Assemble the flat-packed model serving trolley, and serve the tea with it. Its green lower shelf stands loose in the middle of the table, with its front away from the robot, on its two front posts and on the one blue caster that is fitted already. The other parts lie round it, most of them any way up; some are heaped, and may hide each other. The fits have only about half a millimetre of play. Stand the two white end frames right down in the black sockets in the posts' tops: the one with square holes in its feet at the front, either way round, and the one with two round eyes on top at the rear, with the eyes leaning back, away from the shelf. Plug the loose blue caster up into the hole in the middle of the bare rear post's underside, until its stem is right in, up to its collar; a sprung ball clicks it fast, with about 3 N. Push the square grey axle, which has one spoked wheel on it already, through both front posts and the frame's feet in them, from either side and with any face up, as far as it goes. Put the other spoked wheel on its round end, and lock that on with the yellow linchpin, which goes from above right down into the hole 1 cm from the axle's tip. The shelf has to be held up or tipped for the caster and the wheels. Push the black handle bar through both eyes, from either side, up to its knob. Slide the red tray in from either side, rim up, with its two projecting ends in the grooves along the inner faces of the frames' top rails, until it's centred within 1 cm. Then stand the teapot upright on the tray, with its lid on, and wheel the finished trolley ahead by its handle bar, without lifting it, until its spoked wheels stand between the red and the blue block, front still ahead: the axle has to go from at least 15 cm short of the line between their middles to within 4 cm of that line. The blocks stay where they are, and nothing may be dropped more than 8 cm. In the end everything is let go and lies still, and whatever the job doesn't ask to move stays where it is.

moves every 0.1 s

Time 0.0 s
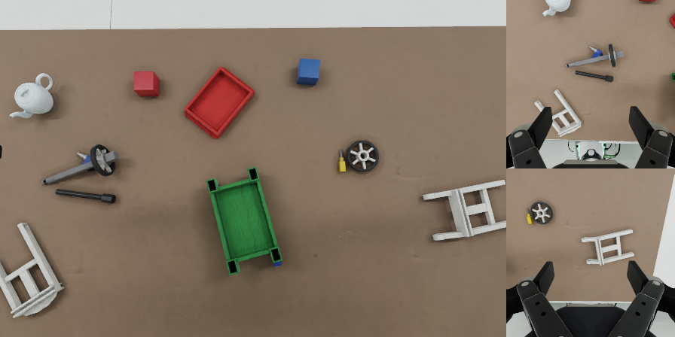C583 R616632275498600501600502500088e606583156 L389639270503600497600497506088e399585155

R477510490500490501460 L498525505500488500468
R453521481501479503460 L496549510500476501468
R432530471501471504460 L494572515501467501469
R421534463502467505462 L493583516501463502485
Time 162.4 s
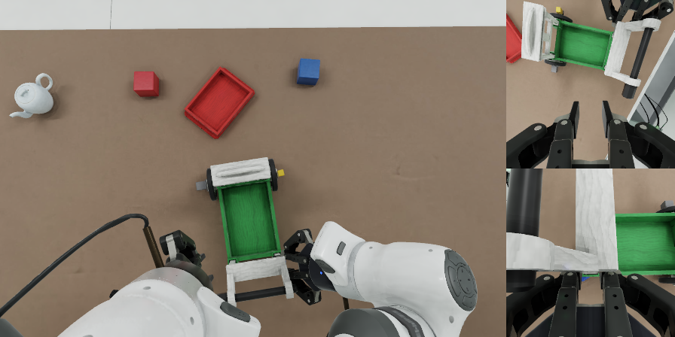C583 R513680222443581492486500599023e594583125 L482632227504600506536504407030e410583127

L491533589498489497500
L492536588499491497500
L491534586500491497500
L491533584501491497500
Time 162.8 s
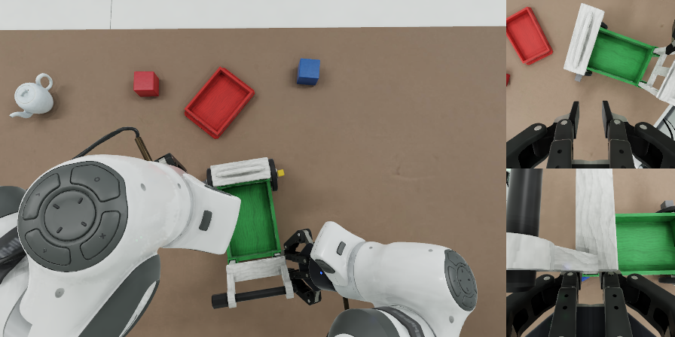C583 R513680222443581492486500599023e594583125 L477645257506600506547503412030e411584149

L490532584501491497500
L489534583501491497500
L489535583501491497500
L489537584501492497500
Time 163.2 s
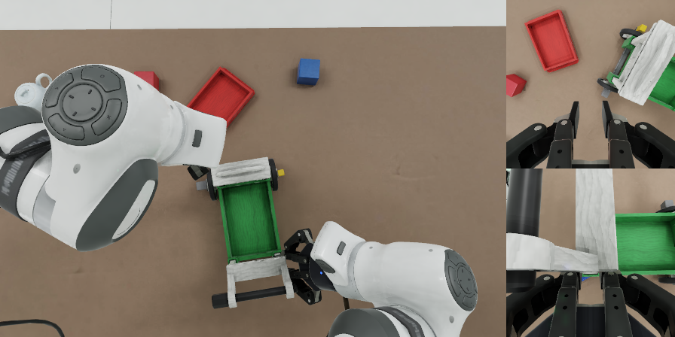C583 R513680222443582492486500599023e594583125 L473658280507599508556503417030e411590168

L489538584501492496500
L490541583501491496500
L491543583502490496500
L493552575502488496500
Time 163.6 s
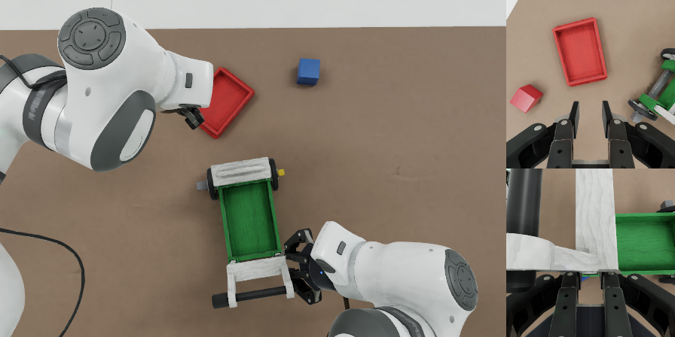C583 R513680222443582492486500599023e594583125 L468672303509599510564501423030e412602186

L495559568503487495500
L497567556504485495500
L496571547504484495500
L498564535503487497500
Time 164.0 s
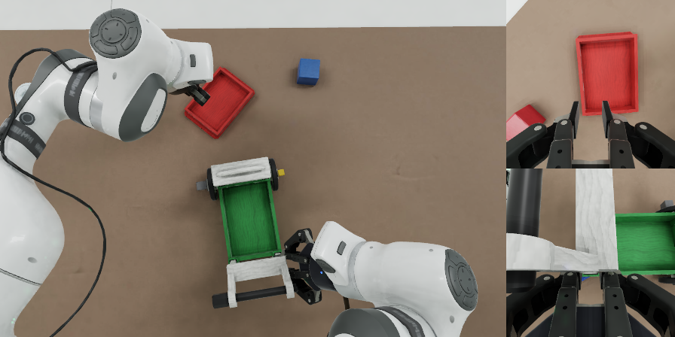C583 R513680222443582492486500599023e594583125 L467692317512598513573500432030e413614198

L499556527503491498500
L500531519502495499500
L499511513502498500500
L496495510
